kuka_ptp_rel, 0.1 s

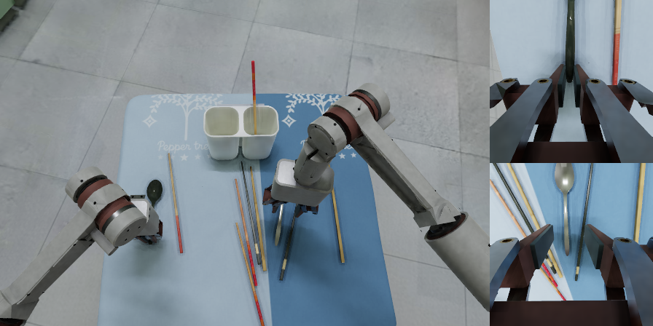R joints 161 -111 -128 -31 30 98 50, 549 37 62, 1 0 -100, -21 -98 0, 39. L joints -116 -71 134 -97 -32 102 -45, 511 318 15, 0 -1 -100, 0 -100 1, 9. Camera 370 145 718, 40 -4 -92, -4 -100 3

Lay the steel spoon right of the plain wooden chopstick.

R: PTP_REL {A1 -0.25, A2 0.17, A3 0.01, A4 -0.58, A5 -0.08, A6 0.07, A7 -0.17}
R: GRIP(39.7)
L: GRIP(2.0)
